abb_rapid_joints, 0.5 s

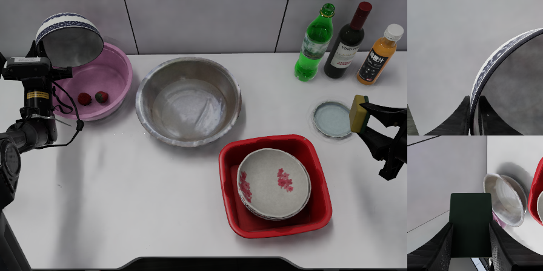R joints -20 61 -47 66 54 26, 307 -256 310, 76 50 -42, -52 8 -85, 34. L joints 10 124 -65 0 -62 12, 562 410 195, 98 18 10, 20 -96 -22, 8. Camera 2 1 846, 45 3 -89, 2 -100 -2
T_ROB_R: MoveAbsJ [-19.6,61.3,-47.0,65.9,54.2,26.0], vmax, fine, tool0;
T_ROB_R: g_MoveTo 34.5;
T_ROB_L: MoveAbsJ [9.8,123.7,-64.6,0.5,-62.0,11.6], vmax, fine, tool0;
T_ROB_L: g_MoveTo 7.7;

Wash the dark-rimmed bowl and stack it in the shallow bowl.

T_ROB_R: g_MoveTo 0.0;
T_ROB_L: MoveAbsJ [10.3,122.1,-65.3,0.2,-64.4,10.9], vmax, fine, tool0;
T_ROB_L: g_MoveTo 0.0;
